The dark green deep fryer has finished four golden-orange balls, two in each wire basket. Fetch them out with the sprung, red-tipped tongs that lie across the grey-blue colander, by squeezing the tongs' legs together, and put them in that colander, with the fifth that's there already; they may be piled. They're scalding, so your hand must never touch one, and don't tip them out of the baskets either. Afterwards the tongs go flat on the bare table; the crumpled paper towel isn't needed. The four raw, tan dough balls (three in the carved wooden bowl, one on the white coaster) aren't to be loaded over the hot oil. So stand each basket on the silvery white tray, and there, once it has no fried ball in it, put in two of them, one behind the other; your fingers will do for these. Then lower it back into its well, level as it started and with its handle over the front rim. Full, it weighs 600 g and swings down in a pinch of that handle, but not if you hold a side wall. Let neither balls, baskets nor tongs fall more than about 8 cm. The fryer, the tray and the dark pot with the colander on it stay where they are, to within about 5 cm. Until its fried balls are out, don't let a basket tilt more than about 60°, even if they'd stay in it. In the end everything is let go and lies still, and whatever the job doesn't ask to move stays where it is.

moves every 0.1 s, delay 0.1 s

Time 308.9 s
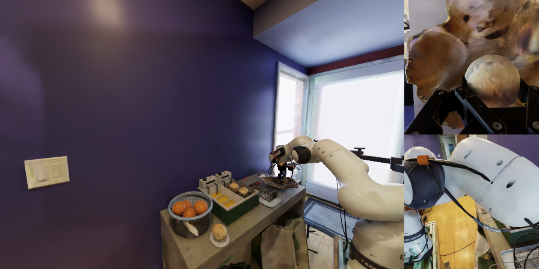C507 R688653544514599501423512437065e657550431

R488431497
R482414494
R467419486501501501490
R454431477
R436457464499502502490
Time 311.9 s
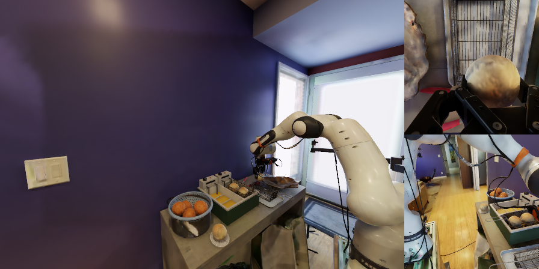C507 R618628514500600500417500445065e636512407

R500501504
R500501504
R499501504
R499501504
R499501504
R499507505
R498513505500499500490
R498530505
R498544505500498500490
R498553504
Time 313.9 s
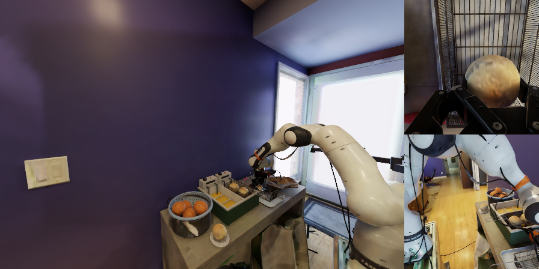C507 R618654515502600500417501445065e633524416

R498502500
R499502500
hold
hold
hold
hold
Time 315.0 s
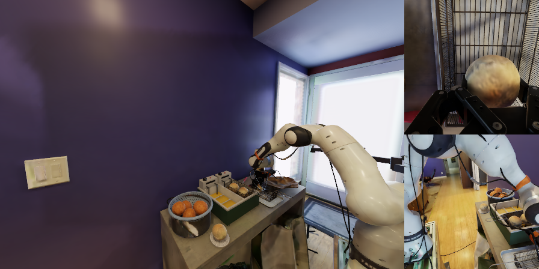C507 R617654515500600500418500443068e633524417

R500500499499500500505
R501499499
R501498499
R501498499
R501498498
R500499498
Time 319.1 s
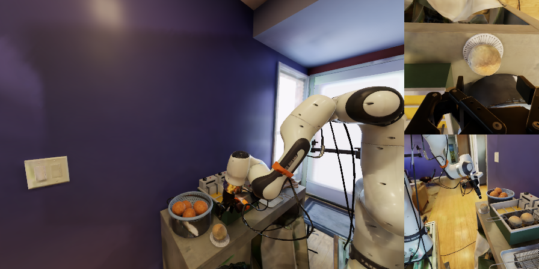C507 R528624403486597522417501444077e628494363

R495503497
R496502497
R496502497
R496502496
R497502497
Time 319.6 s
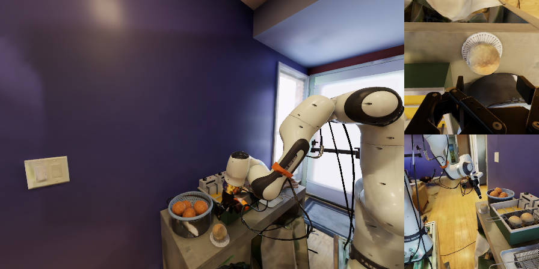C507 R527625402486596522417501445077e627494364

R499502499
hold
hold
hold
hold
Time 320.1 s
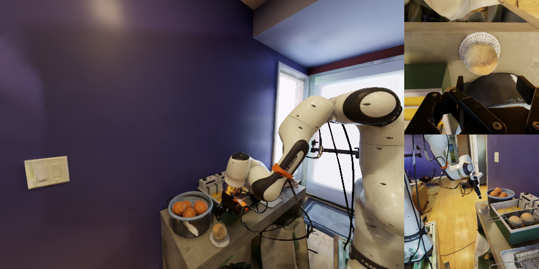C507 R526625402485596523417500445077e627494364

hold
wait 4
R500506501500499500511
R499512502500499500511
R495530506500500500508
R492547510
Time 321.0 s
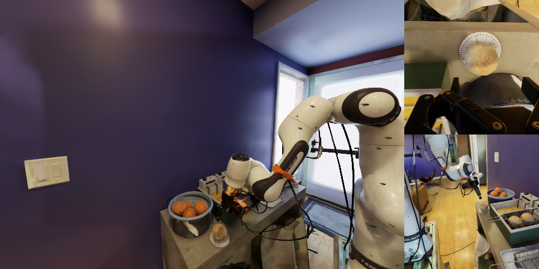C507 R526626402484596523417500444088e625495366

R488560513
R484566515
R481561515
R480553514
R482539512
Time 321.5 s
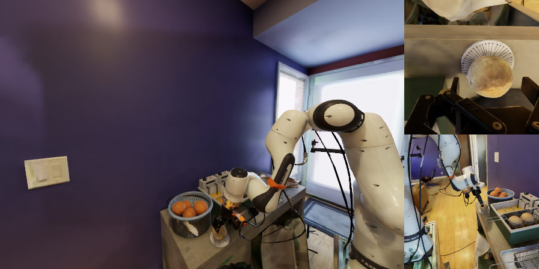C507 R525646406485596523417500444088e614502375

R484527510
R486514507
R489505506
R491501505
R493499504
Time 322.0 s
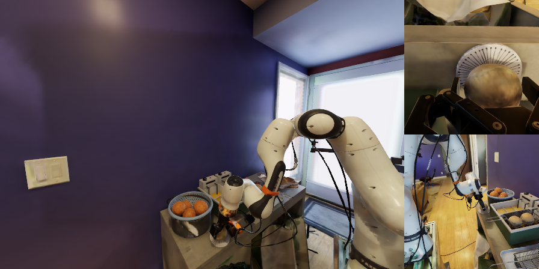C507 R523655408485596522417500444088e606508379

R494499504
R494500504
R495500503
R497501503
R499502501
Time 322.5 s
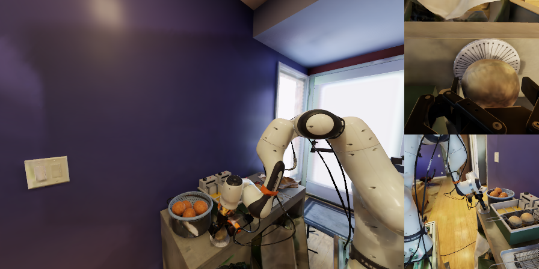C507 R521655409484596522417499445088e606509379

hold
hold
hold
hold
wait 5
R501499501500500499460
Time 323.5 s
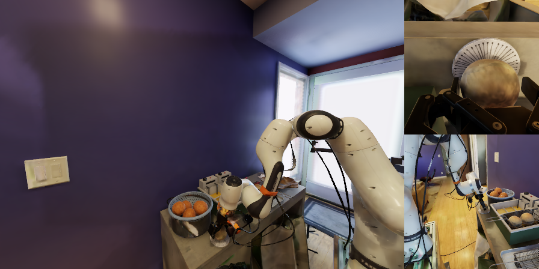C507 R521655409484596522417499445088e605509379

R501499501500500499460
R501499500500500500460
R500499499500500500460
R501501499500500500460
R501501499500500500460
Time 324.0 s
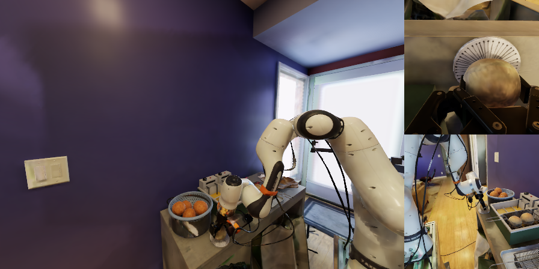C507 R521655409485596523417500445069e605509379

R501501499500500500460
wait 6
R502495498
R503488496
R506470492
R509452488
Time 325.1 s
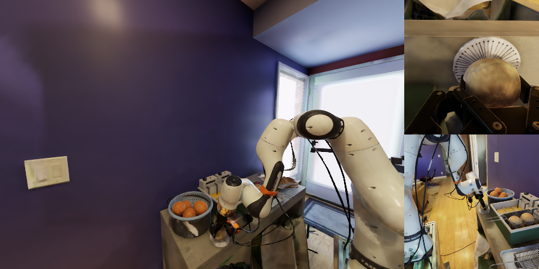C507 R521655409485596523417500445069e606508378

R512426485
R516406486
R523399492
R531400497501498499490
R543418511500497498490
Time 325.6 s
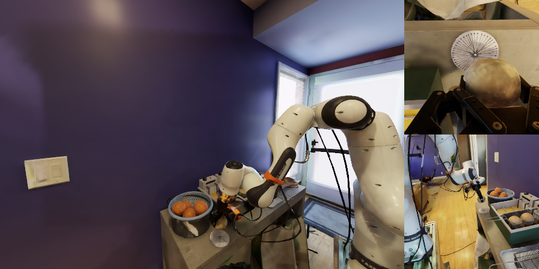C507 R521632404485596522416499446069e619498370

R551435523498497498490
R562459541497497498490
R569476554496498498490
R572487563495498498490
R572491565495498498490
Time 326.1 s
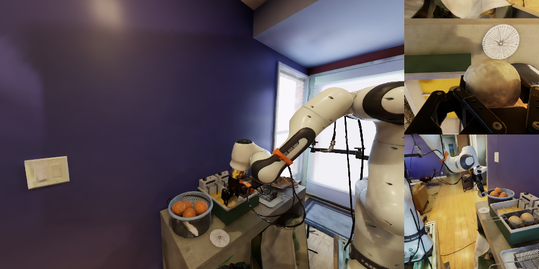C507 R540613415489598519416501446069e638491358

R569492563494497498490
R566491562494497498490
R564490561494497499490
R562489561495497499490
R561488563495497499490
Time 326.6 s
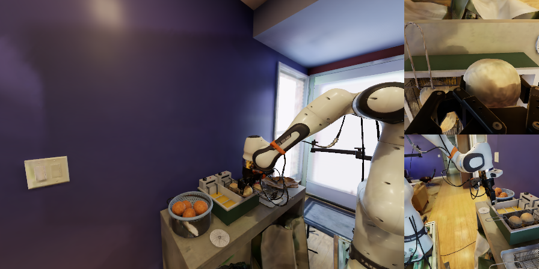C507 R568614440495599512416502446069e643490361

R559488565494497499490
R557490568494497499490
R556493570494497499490
R556499572494497499490
R556504572494497500490
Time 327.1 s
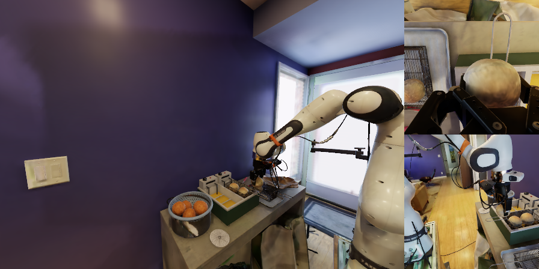C507 R594612463499600506416503445069e645491367

R556513571495497500490
R556520570496497500490
R552526564497497501490
R547530559498497502490
R537527550499498502490
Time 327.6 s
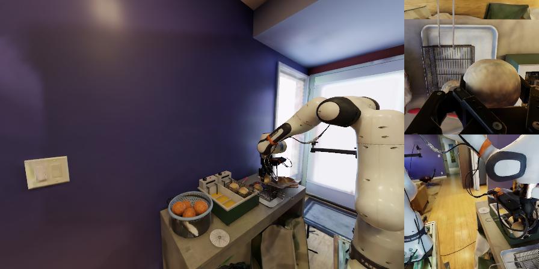C507 R619619484503600500417502445069e640496382

R530524544500498503490
R518516536502497503490
R510509530503497504490
R503502523503498504490
R499497519503498504490
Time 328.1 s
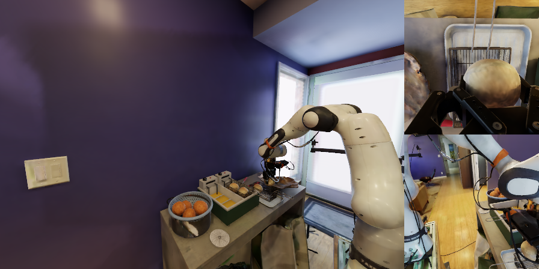C507 R630629494504600497417502445069e638502394

R497495516503498504490
R497494514503498504490
R497494513503498504490
R498495512503498504490
R499496511503498504490
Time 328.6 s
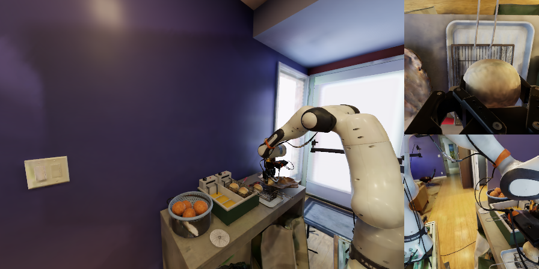C507 R630628496503600498417501444069e638502395

R499498508502499502490
R499500504
R498501501
R498501500
hold
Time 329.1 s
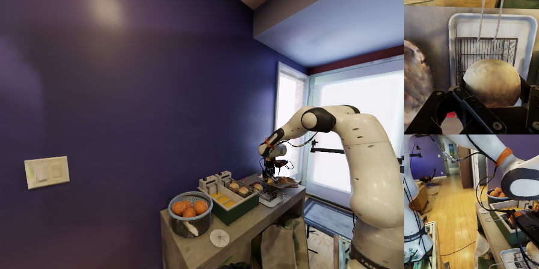C507 R630628498501600500418501443069e638503395

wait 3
R500505499
R500511498
R500528498
R500543497
R501554496
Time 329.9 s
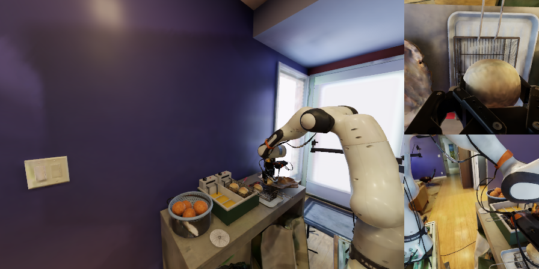C507 R629632499500600501417501444069e637505398

R501557495
R501550496
R501541497
R501528498
R500519499
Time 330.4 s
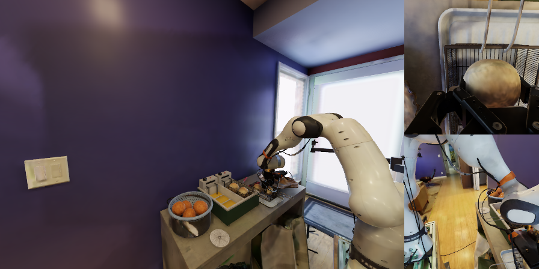C507 R630651498501600500417501444069e635511406

R500509500
R499503500
hold
hold
hold
R500500500500500501514
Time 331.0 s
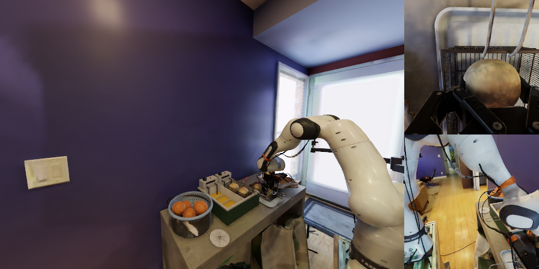C507 R630654498501600500417501444069e634513407

R500500500500500501511
R500500499500500500511
R500500499500500500505
hold
hold
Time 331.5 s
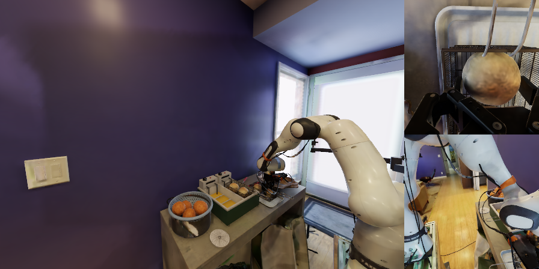C507 R630654498500600500417500444080e635512407

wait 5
R500494498
R500488498
R500469498
R500451498
R498434496
R496424494
R483432492
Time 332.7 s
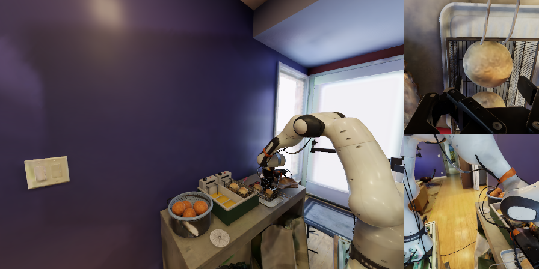C507 R629643500498600502418500443080e636509403

R470444492498501498500
R463466491497501497500
R460482493497501497500
R470493495498501496500
R480497497498502496500
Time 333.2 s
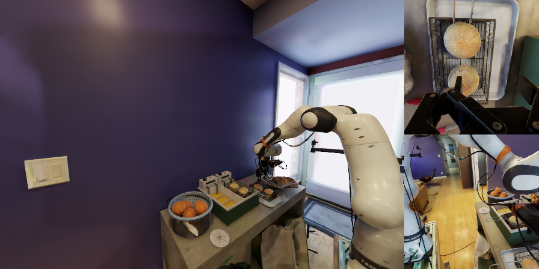C507 R615626498496600502419498442080e636503395

R493499499498502496500
R501499501498502496500
R505499501498502496500
R505499501498502496500
R505499501498502496500
R505499501498502496500
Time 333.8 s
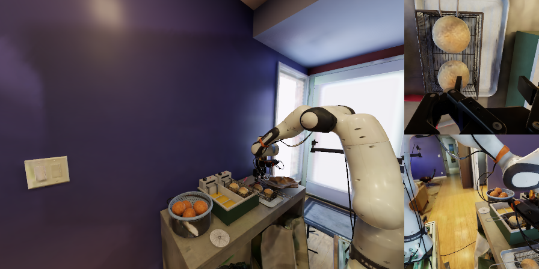C507 R611626497497600501419498442080e635503394

R504499502498502497500
R503500502
R502500502
hold
hold
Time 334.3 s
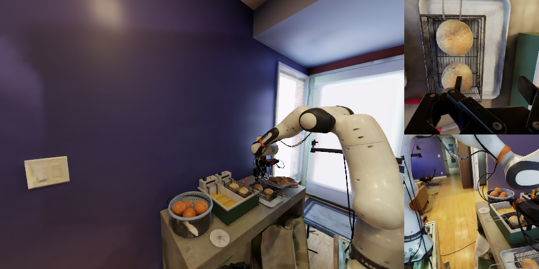C507 R612625498500600499417499444080e634503395

hold
R499500498
hold
hold
hold
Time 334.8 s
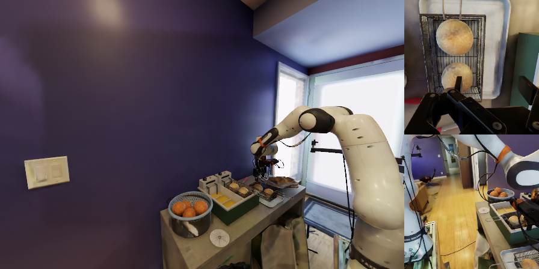C507 R612625498500600499417500444080e634504395

hold
R500507499501500500460
R499515498501499500460
R499534498501499500460
R499550499501499500460
R498555501502499501467
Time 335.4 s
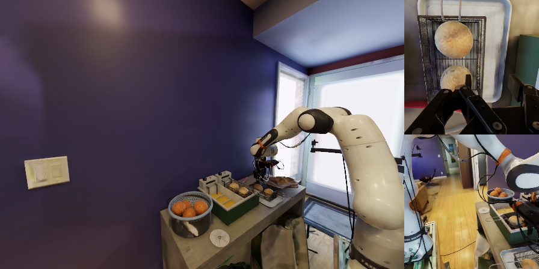C507 R613629497501600498418500443052e633505397

R497553502502499501477
R496541503502500502487
R495529503502500503500
R495515504502500504500
R494506504502500504500
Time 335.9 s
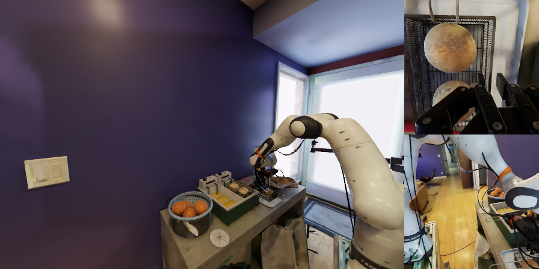C507 R613646496504600498418502443024e630511403

R494501505502500504500
R495500505502500504500
R495500505502500504500
R495500504502500504500
R496500503502499504500
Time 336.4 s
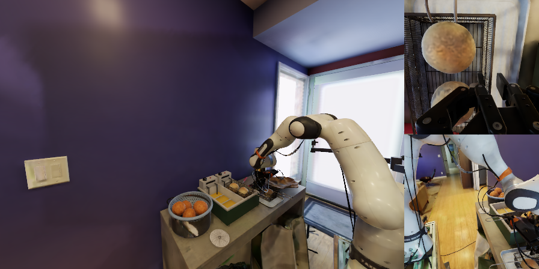C507 R613647497503600499418502444024e629512404

R498501502501499503500
hold
hold
R500501498
R500501498
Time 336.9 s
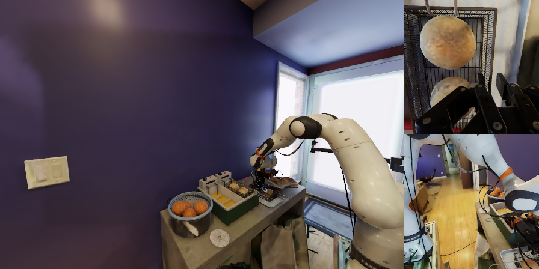C507 R612647498500600500418500443024e630512404

R500501498
hold
hold
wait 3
R500499500500500500476
R500499500500500500476
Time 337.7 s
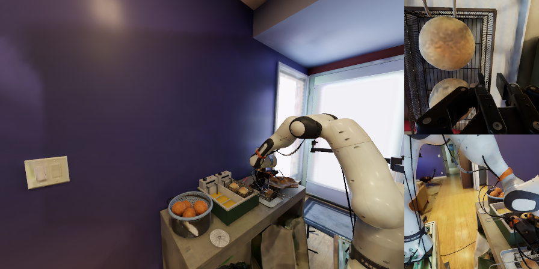C507 R612647498500600500418500443020e630512404

R500499500500500500480
R500499500500500500490
R500499499500500500495
R500499499500500500495
R500499499500500500495
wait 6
R500496499501500498495
R500493499503500496495
R501486499505500492495
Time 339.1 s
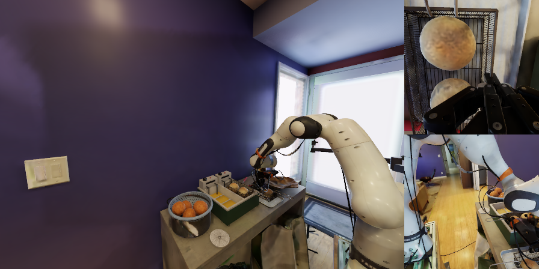C507 R612647498500600500418500443004e630511404

R501480500508500488495
R500469500507501489496
R499460500505501493496
R501441502504502496496
R506424503503502497496
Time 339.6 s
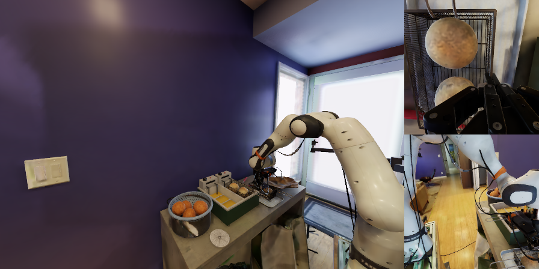C507 R610641497508599506419510442003e629507398

R509408502502502497496
R508399501501502497496
R501404499501502497496
R495414497501502497496
R481434491501502496496
